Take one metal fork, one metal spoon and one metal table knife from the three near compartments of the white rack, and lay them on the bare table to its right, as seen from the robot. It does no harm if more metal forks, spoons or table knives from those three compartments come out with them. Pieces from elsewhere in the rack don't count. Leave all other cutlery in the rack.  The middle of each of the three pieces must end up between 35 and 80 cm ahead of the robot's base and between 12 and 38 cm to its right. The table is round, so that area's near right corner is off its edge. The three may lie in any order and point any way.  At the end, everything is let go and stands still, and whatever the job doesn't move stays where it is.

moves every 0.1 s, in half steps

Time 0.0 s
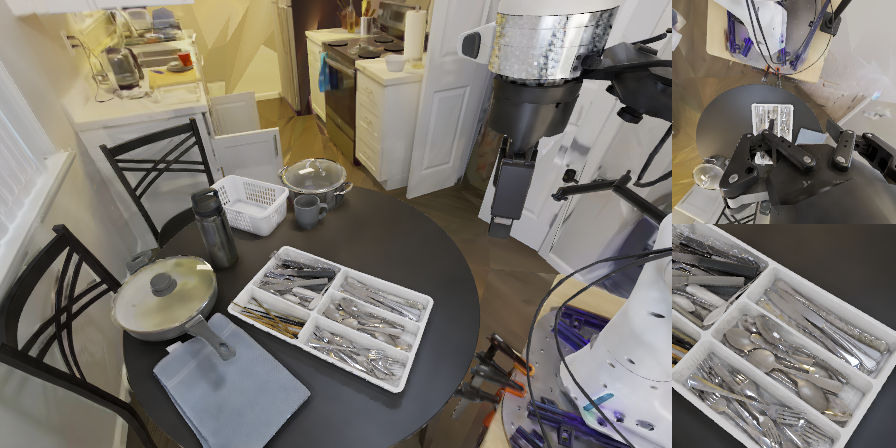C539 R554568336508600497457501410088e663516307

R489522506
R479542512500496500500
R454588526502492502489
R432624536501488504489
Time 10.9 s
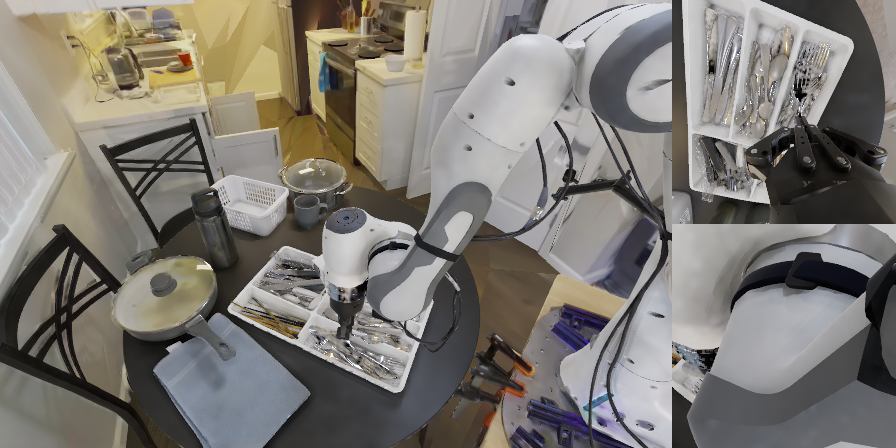C539 R507677364501600501483501401005e584526352

R494492499
R498496500
hold
hold
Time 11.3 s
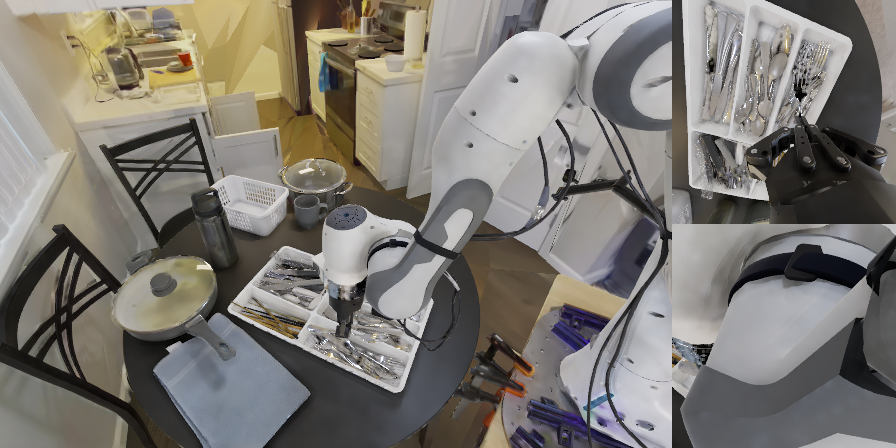C539 R506676364500600500484500401005e584526352

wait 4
R508500522500504500495
R516500544500508500495
R538500591500516500495
R555498628500520500495
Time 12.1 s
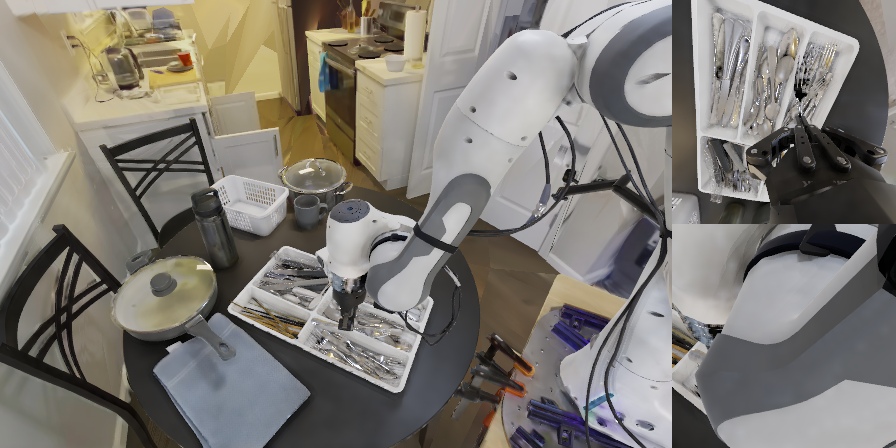C539 R509676371500600500479500402005e586526354

R567498653500524500495
R571496662500526500495
R572496658502526500495
R569496653502526500495
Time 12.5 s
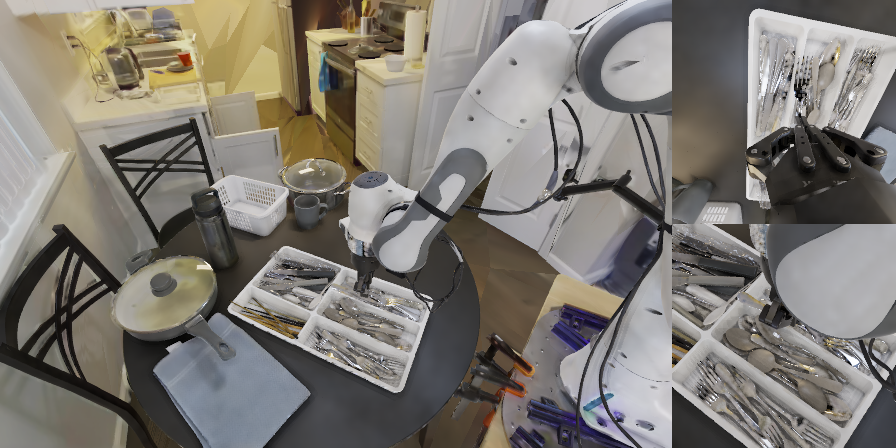C539 R521676396500600500466500406005e591525362

R563496650502526500495
R559498654500526500495
R556498657500526500495
R555502661500526500495
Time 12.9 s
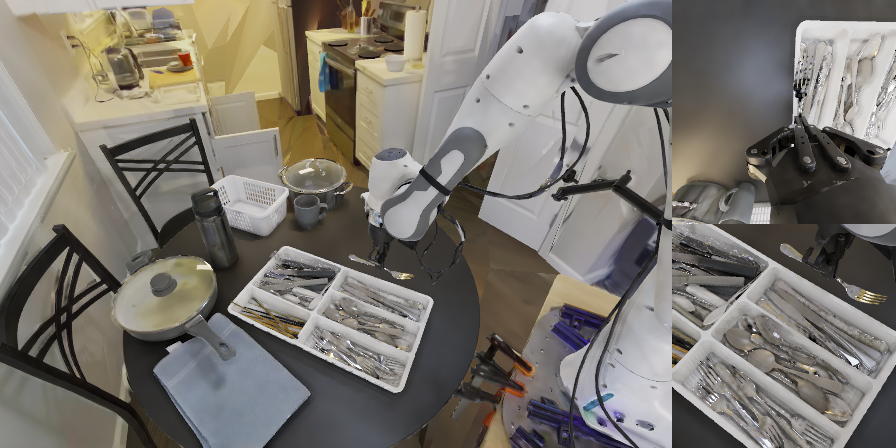C539 R532674419499600500453500412005e596526368

R553510663498526500495
R553516663498526498495
R548534658498528498495
R544550653498528498495
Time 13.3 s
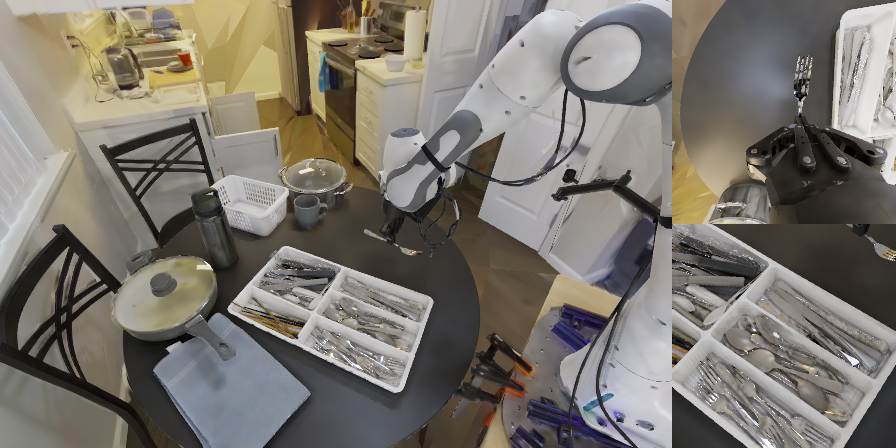C539 R542672439499600501442500419005e600528374

R530582624498520500495
R518608599498512500495
R504618566
R493618546
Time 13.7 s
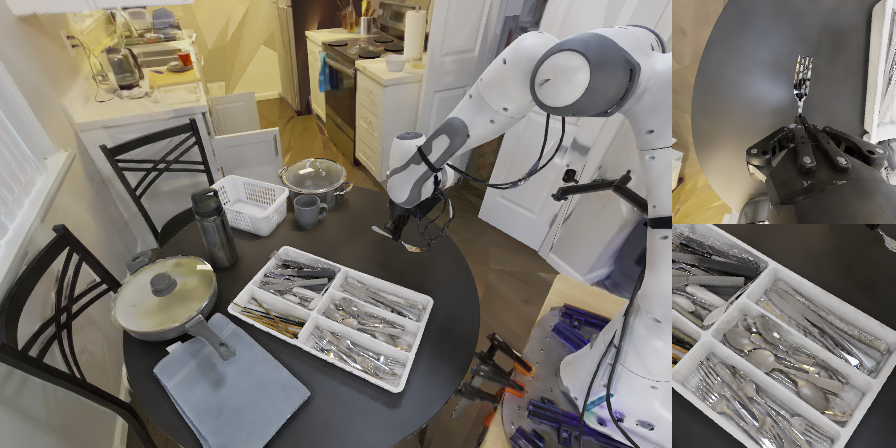C539 R549683453500600499434499424005e599538384

R485598534
R482580529
R485558528
R487544526
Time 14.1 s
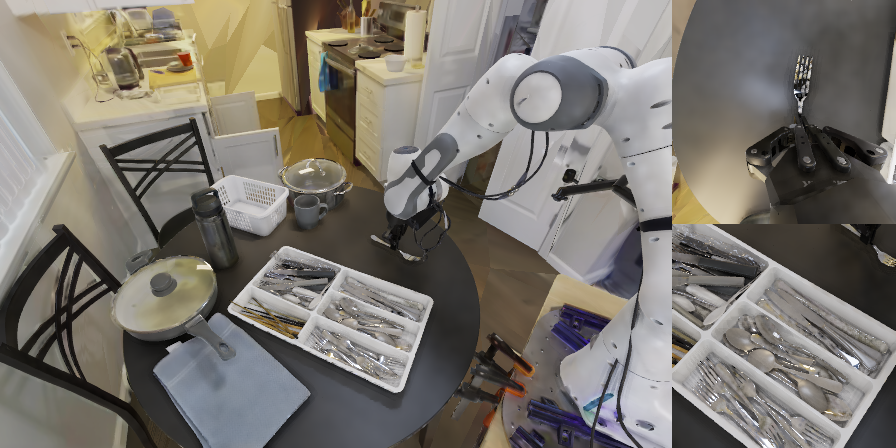C539 R548693454500600498434498425005e596545388

R487532524
R490528522
R490524522
R492522521
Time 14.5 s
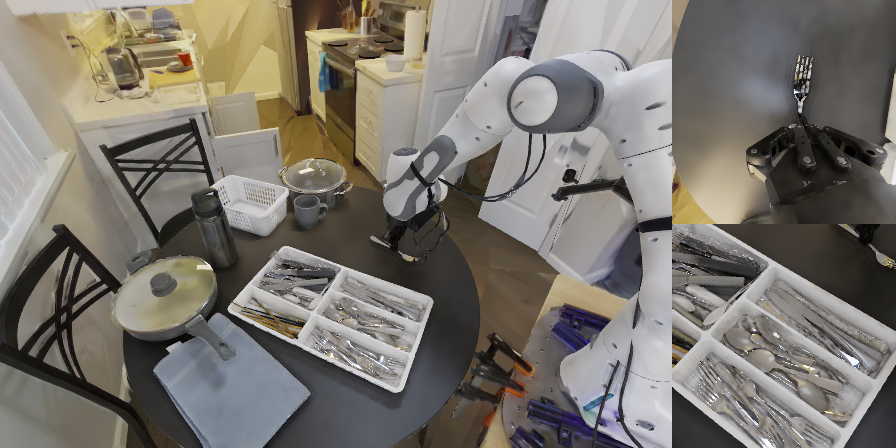C539 R548694454500600498434498425005e596546389

R492522521
R492522519
R493520517
R496516511
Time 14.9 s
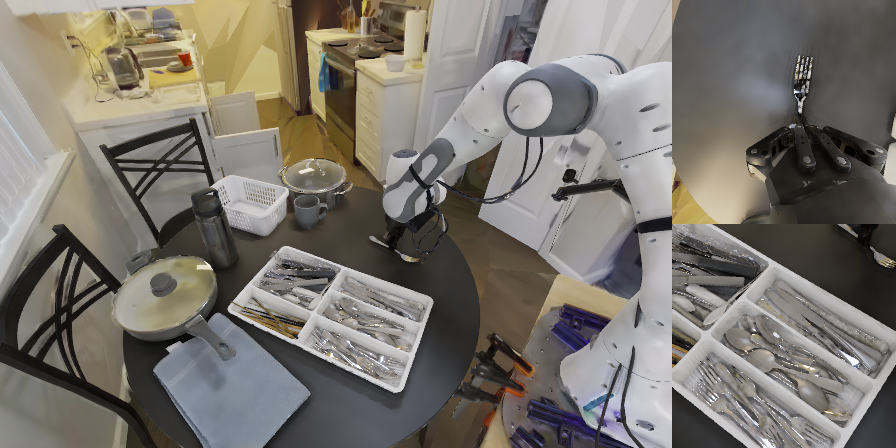C539 R547696456499600499434499425005e595548390

R497508507
R497502504
hold
hold
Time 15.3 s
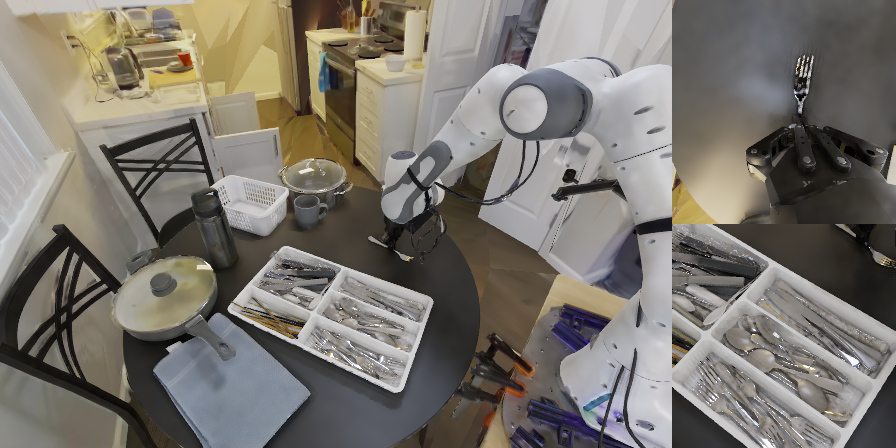C539 R547697457500600500435500424005e594549390

hold
hold
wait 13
R501498496500500500523
R501496496500500500523
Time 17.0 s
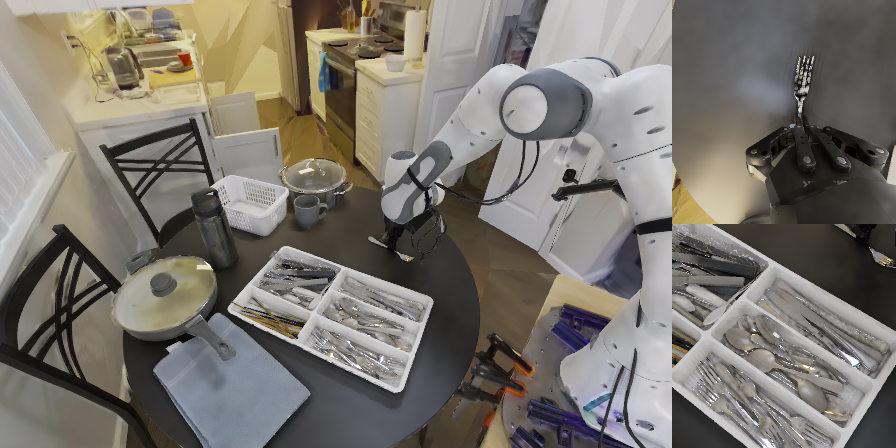C539 R547697457500600500435500424012e594549390

R500496498500500500522
R500496500500500500512
R498470502
R498446502
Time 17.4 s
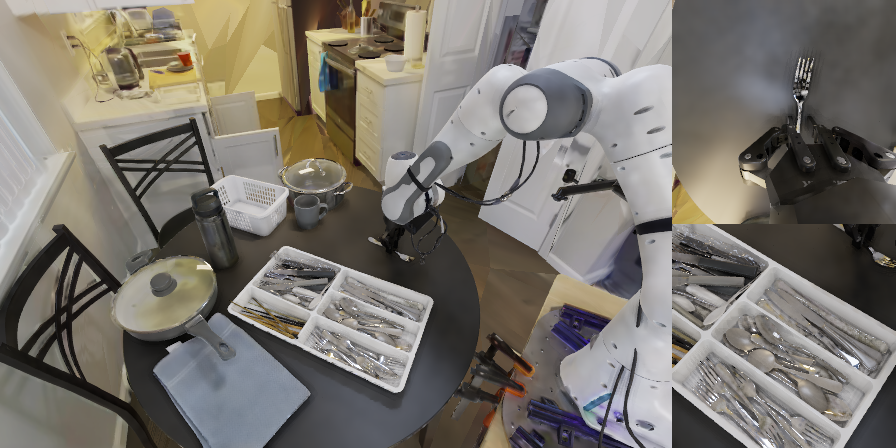C539 R547697457500600500435500424029e594548390

R496396491
R492350476
R483340428496492497500
R473344385496484497500
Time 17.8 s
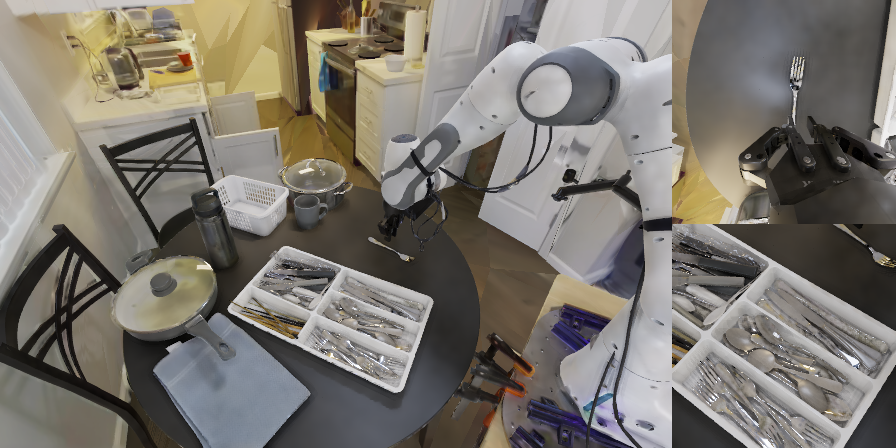C539 R545684458499600502435500424029e596541386

R461388340496474497500
R459428317497470495500
R461462307497468495500
R463478316499468496500
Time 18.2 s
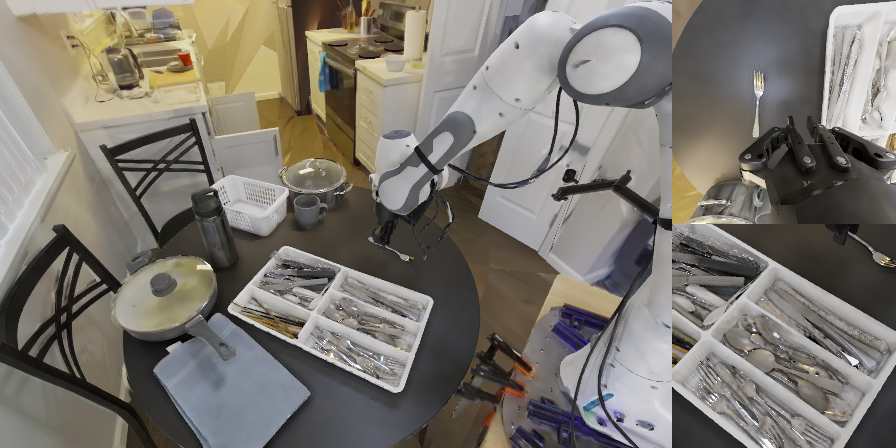C539 R535672431499600499448498415029e597528372

R462482326503468496494
R460482334505468497494
R458480335504468499495
R455478337504468499500
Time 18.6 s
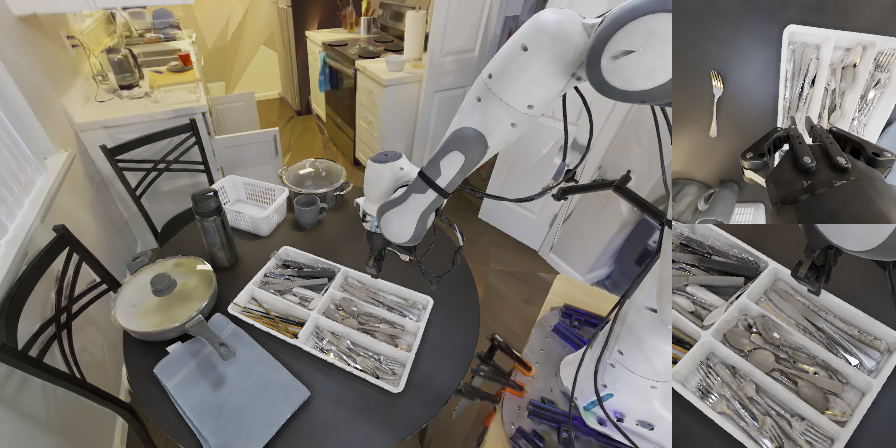C539 R527673404500600497463497407023e595524363

R464478359506472499500
R470480380506476499500
R480480413506482499500
R485482438506486499500
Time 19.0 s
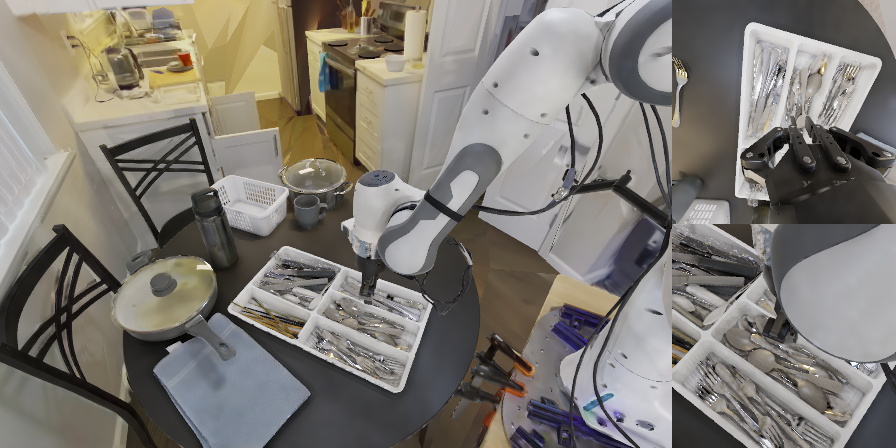C539 R521672385500600498474498403022e593521356

R491482462506490501500
R495484475506494501500
R497484485504496501500
R498484489
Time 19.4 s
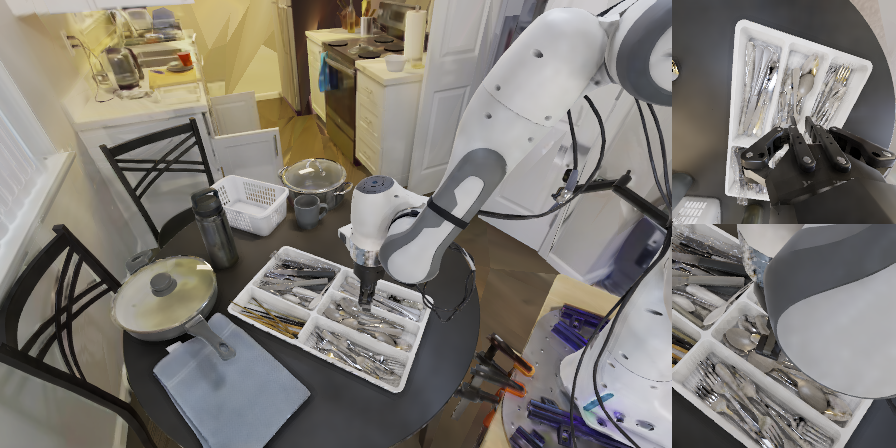C539 R520672381500600498477498403022e593521355

R499484496
R500484498
R500484498
R500484498
R500484498
R502486498
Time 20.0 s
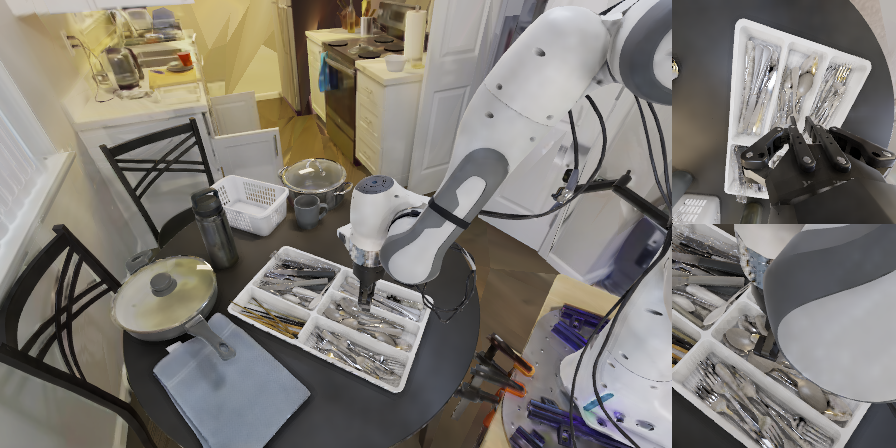C539 R519671380500600499478499403022e594521354

R502490498
R504494499
hold
hold
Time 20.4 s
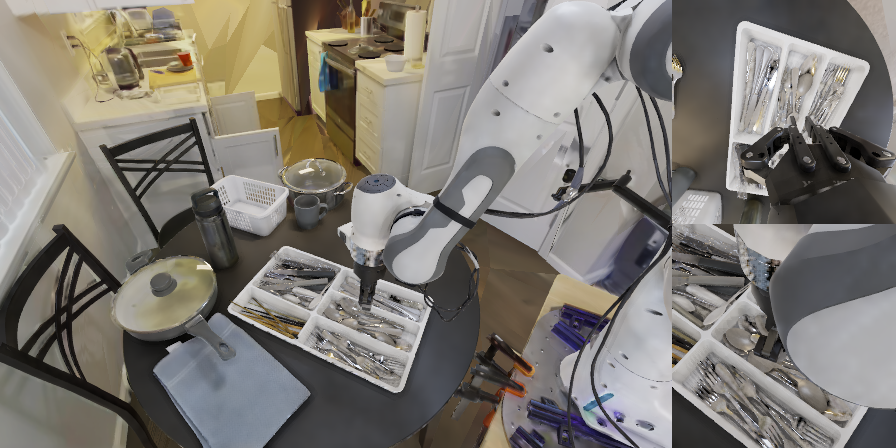C539 R520670380499600500478500402022e594520353

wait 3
R504522501
R506544499
R511584498
R511620498
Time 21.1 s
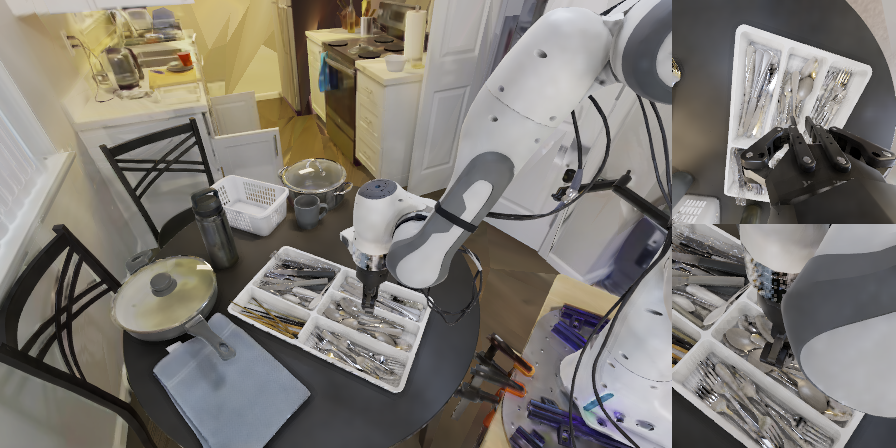C539 R522674380501600500478500402022e593521355

R504628499
R496620497
R488594500
R480570506
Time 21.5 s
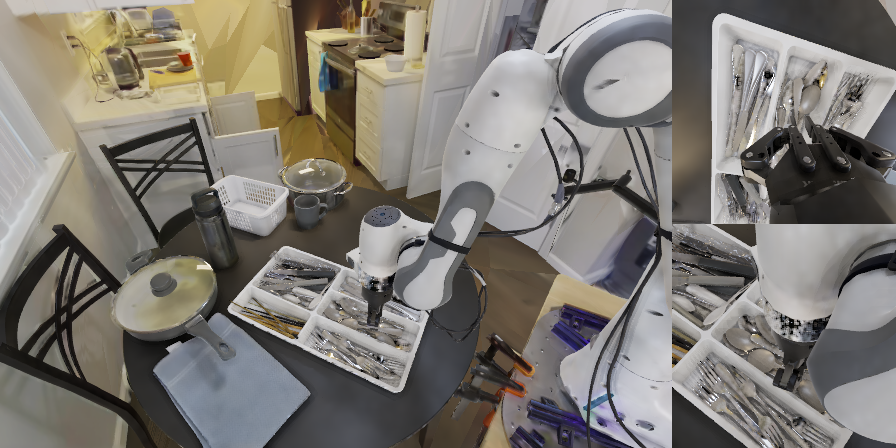C539 R525689378501600498478499403022e585529360

R476548510
R477538512
R479528512
R482524511
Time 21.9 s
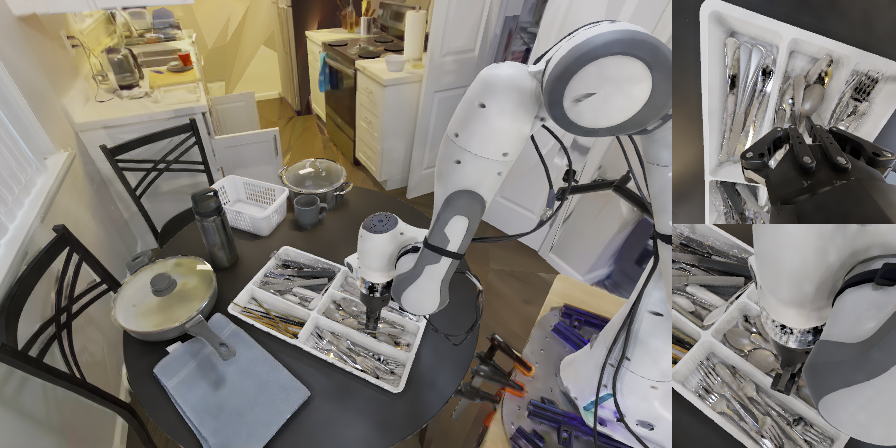C539 R524692378501600498478499403022e582532361

R484522511
R484520509
R484518509
R484518509
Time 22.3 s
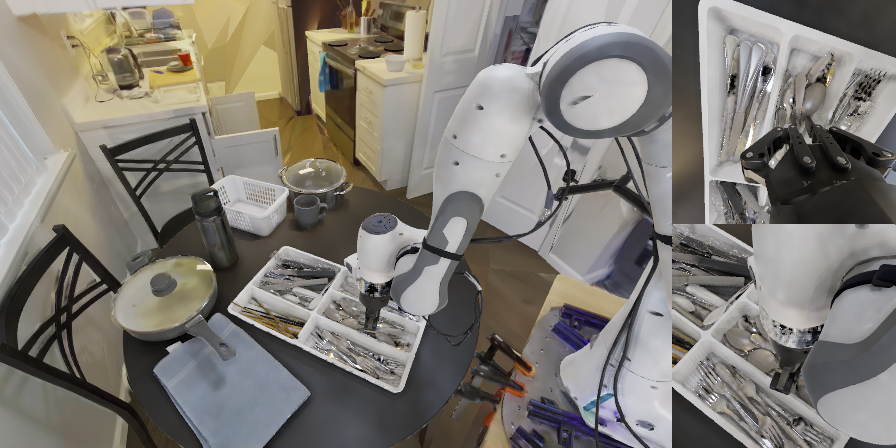C539 R523693379501600499478499403022e581532361

R486516508
R491512504
R495508503
hold
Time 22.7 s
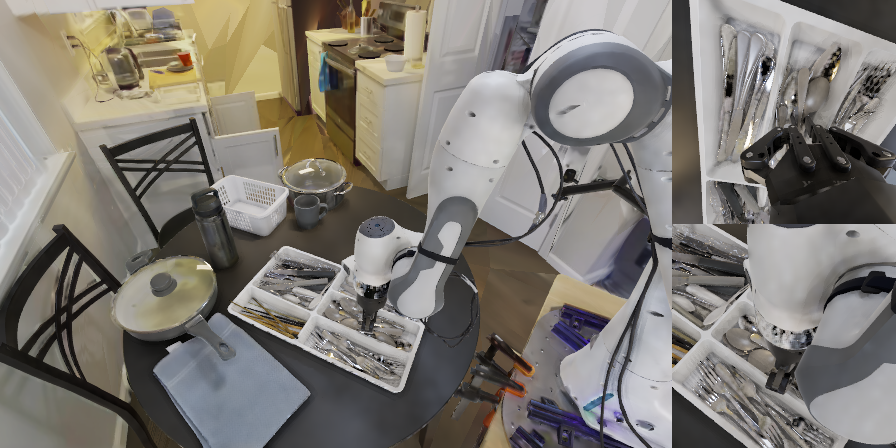C539 R522695379500600500478500402022e580534361

hold
hold
hold
hold
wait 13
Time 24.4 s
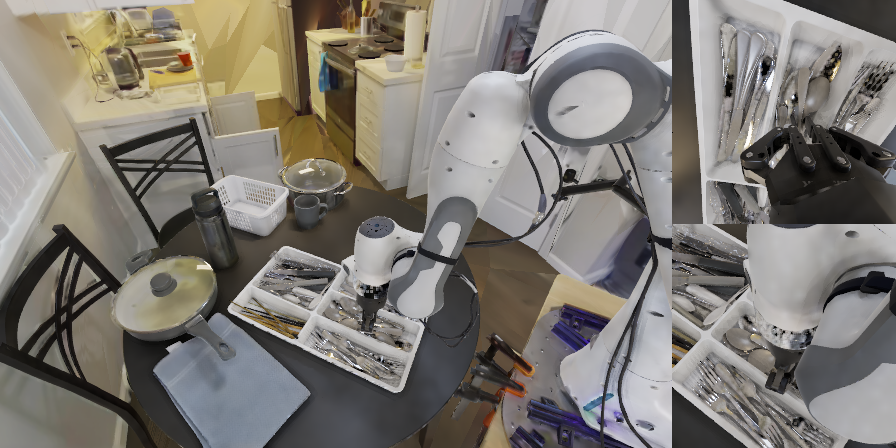C539 R522695379500600500478500402022e579534361

R504500501500500500478
R504500501500500500478
R504500501500500500481
R500500498500500500492
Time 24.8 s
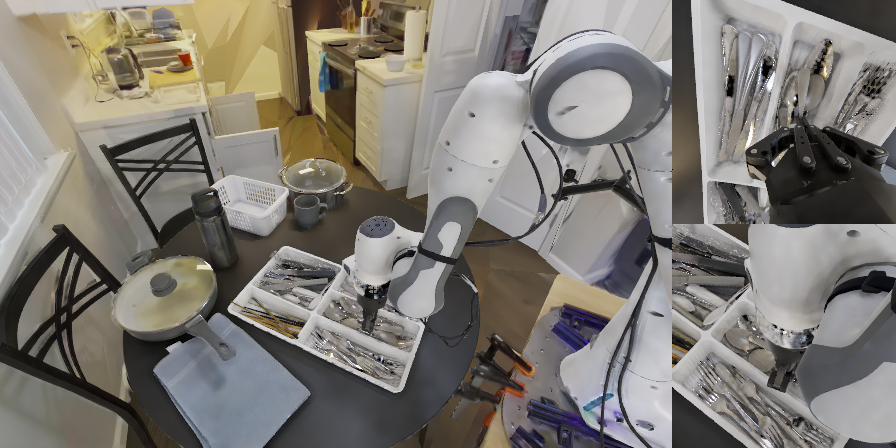C539 R522695380500600500478500402006e579534361

R500498498500500500495
R500498498500500500495
R500484498500500500495
R500472498
R500442498
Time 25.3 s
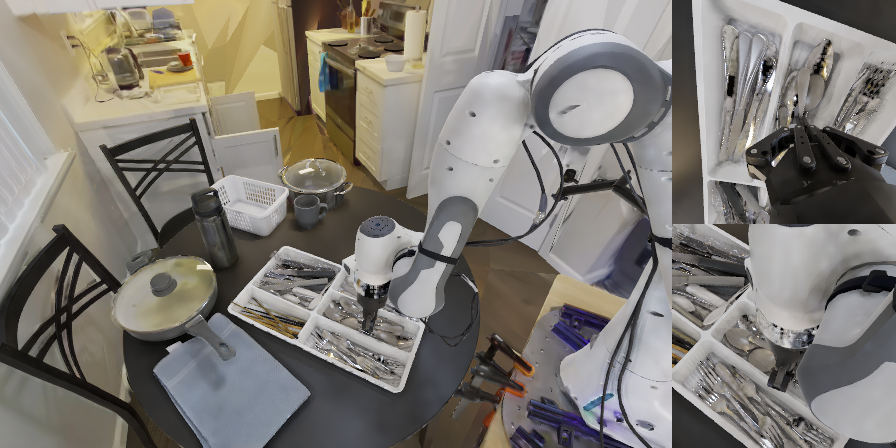C539 R522695380500600500478500402006e580534361

R500416498
R501406494
R504406491
R507422487
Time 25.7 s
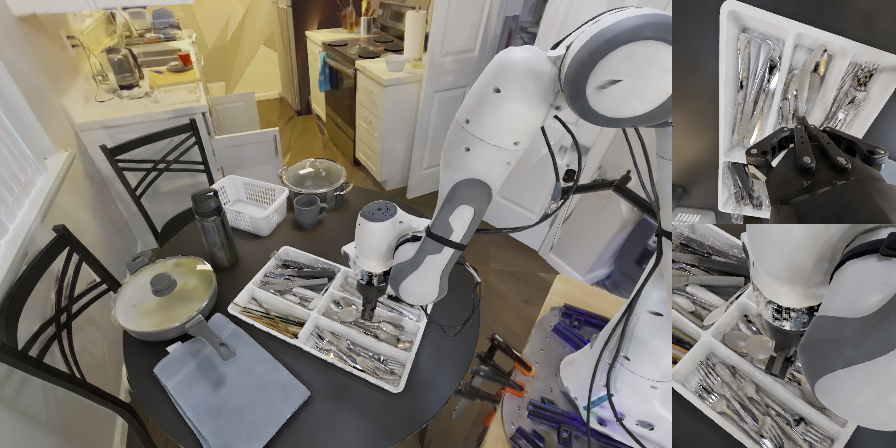C539 R521684381499600501477501403006e586527359

R507438485
R505456485
R503468484
R503476486
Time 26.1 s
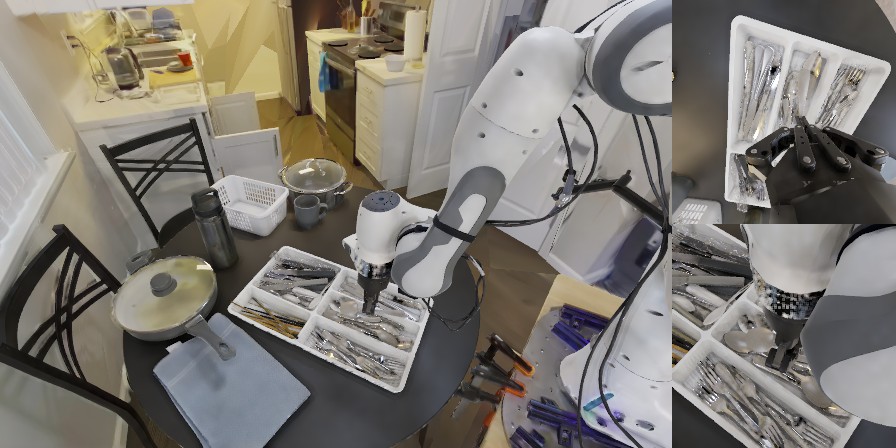C539 R522679381499600502477502403006e590524356

R501480486494498497495
R501484486494498497495
R498486487
R498486487
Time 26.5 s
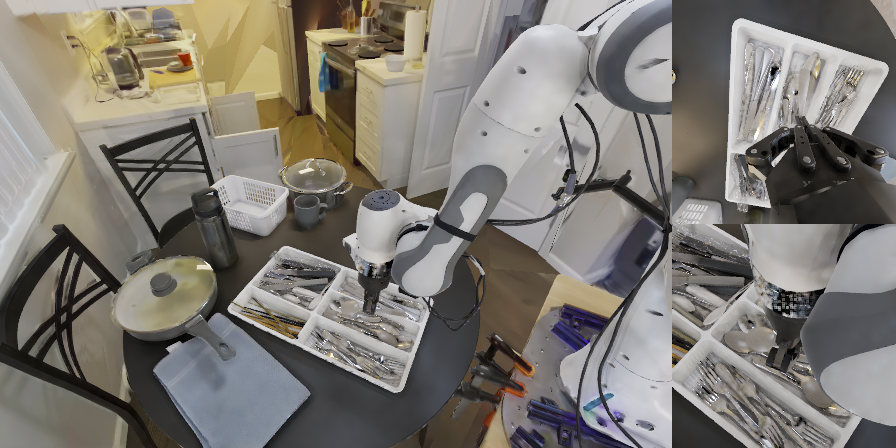C539 R522678381500600502477502403006e590523356

R498486487
R498486489
R497490493
R498494498
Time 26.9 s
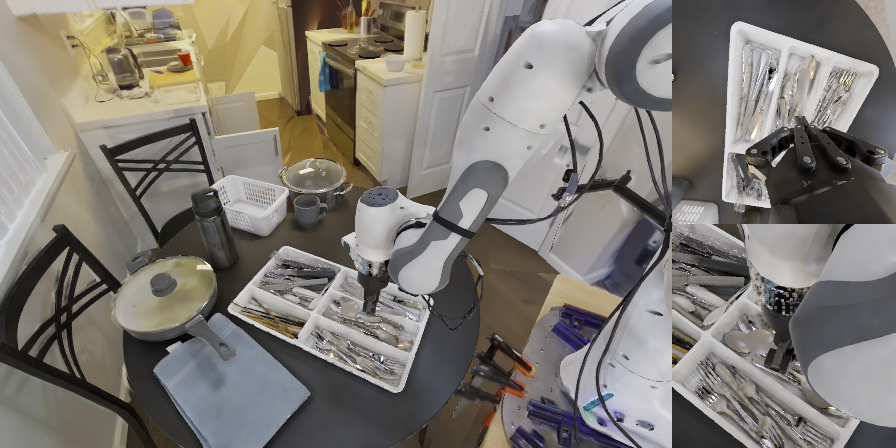C539 R522676379500600500478500403006e591522355

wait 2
R500504502
R500504500
R498504500
R498504500
R498504500
R498504500
R498504500
R498504500
R498504500
R498504500
R498504500
hold
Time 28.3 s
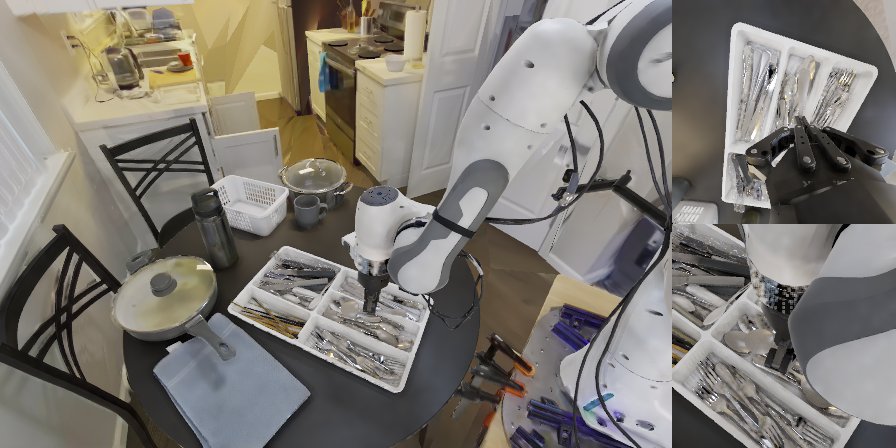C539 R522676379501600500478500403006e592522355

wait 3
R496500501
R505500525502504502495
R515500548502508502495
R534498600502516502495
R551498642502520502495
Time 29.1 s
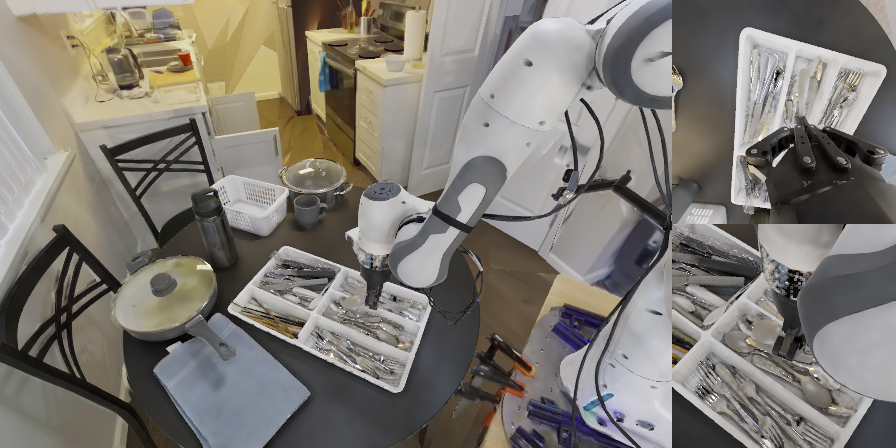C539 R525676386501600500473500404006e593522358

R561498670500524502495
R566500677500526500495
R567502675498526500495
R564502669498526498495
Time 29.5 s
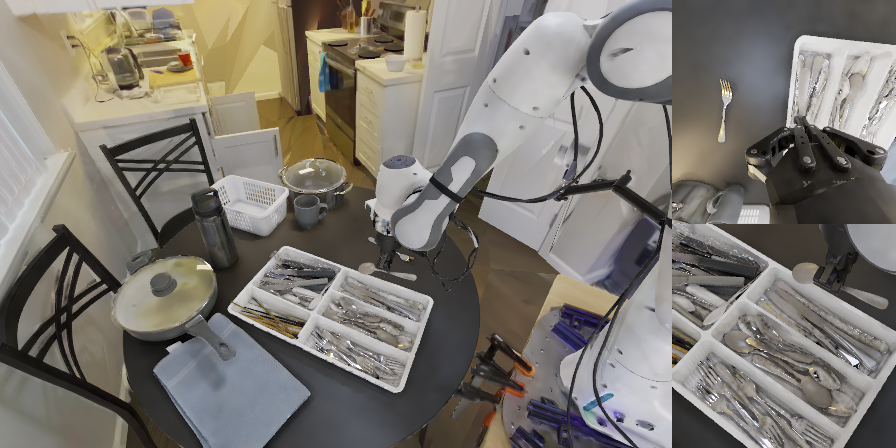C539 R536675413499600501460501409006e597524366

R560502666498524500495
R558502666498524500495
R558502668496524499495
R560504670496526497495
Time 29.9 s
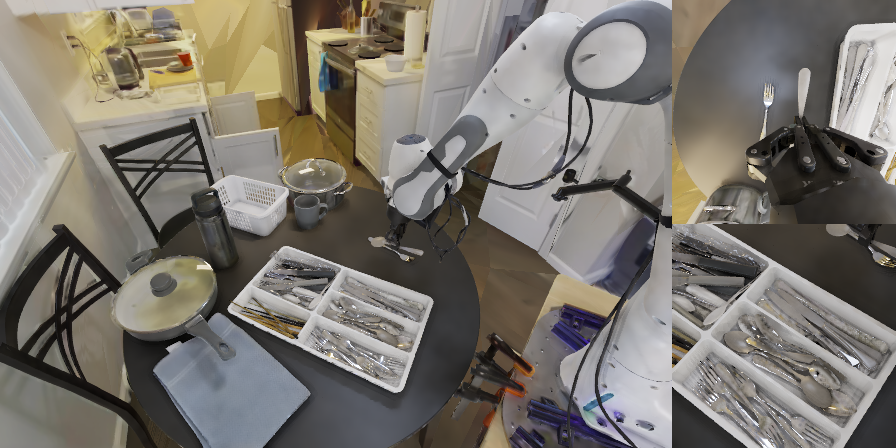C539 R546675438499600501447501415006e601528374

R558516668496528499495
R554528665496532499495
R542560634496522499495
R529588607496512499495
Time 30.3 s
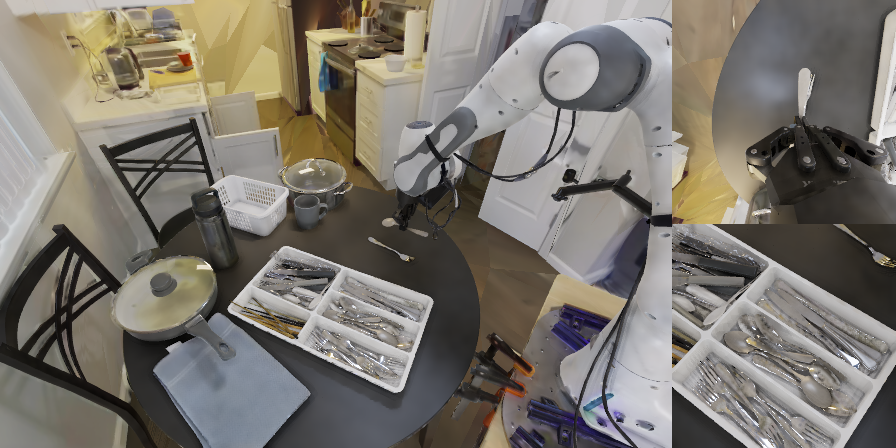C539 R556678461500600501436500423006e602536384

R512600567
R502602541
R495582528
R492560523
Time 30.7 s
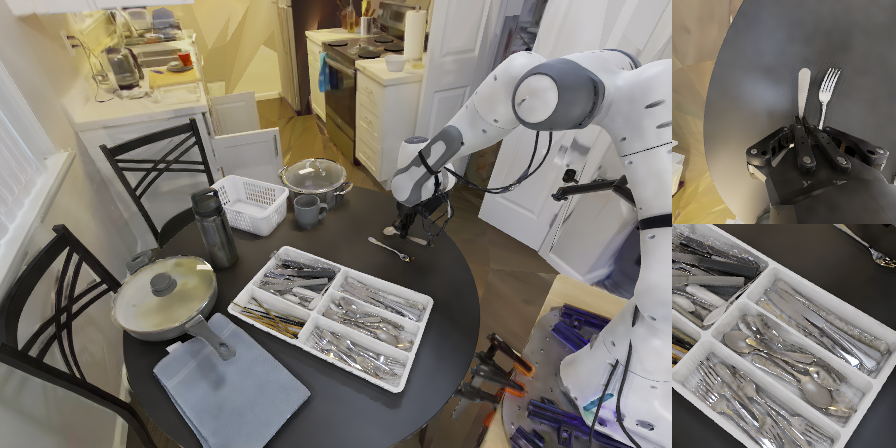C539 R558692466501600498435499424006e600547392

R492538521
R494524519
R495512517
R497508516
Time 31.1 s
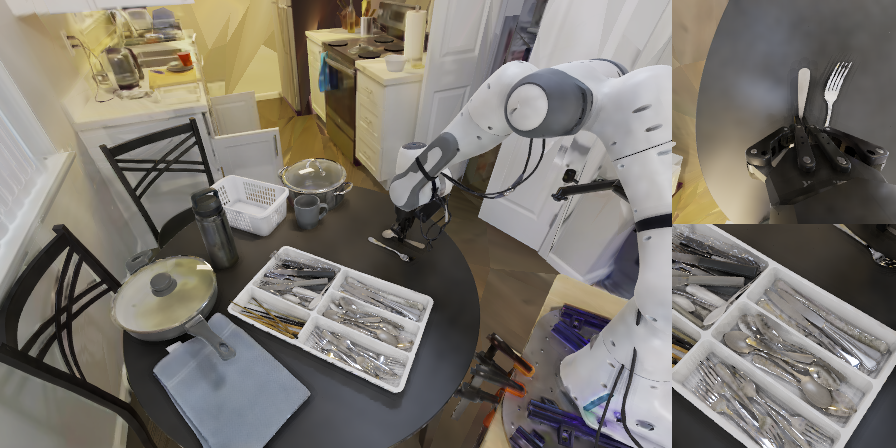C539 R557696467501600498435499424006e599550394

R498508512
R498508512
R500508510
R500508510
R500506508
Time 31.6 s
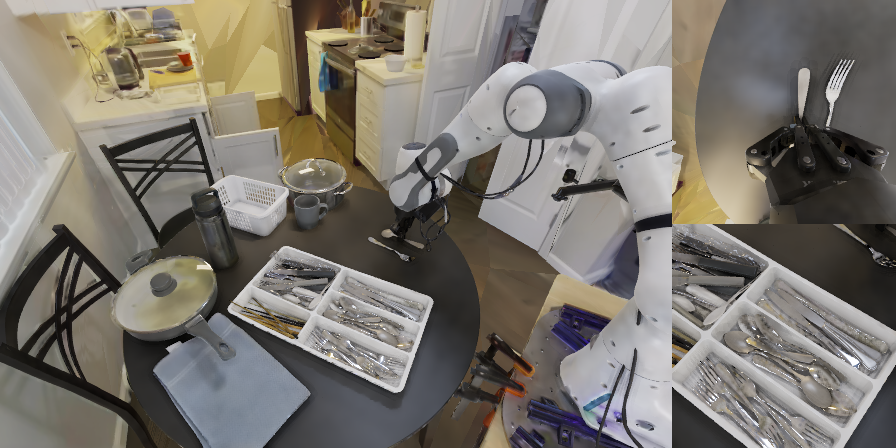C539 R557696467500600499435499424006e599551394

R501504506
R501502504
hold
hold
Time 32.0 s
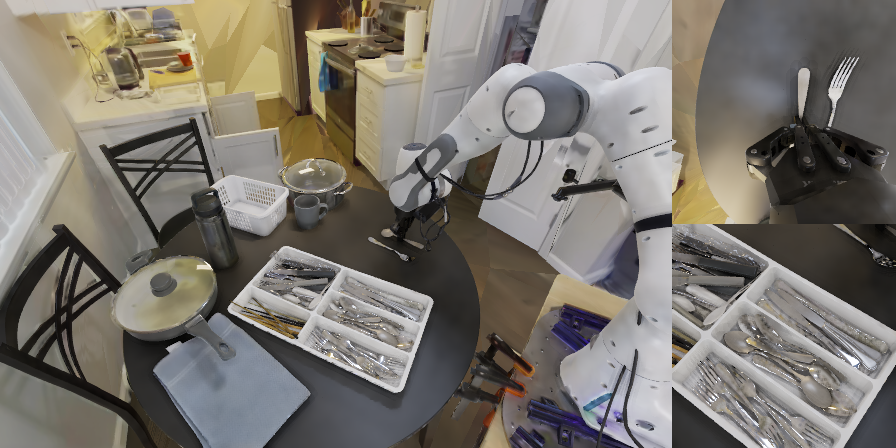C539 R557697468500600499435499424006e599551394

R502500500500500498523
R500498498500500498523
R500498498500500498521
R498496500502500500511
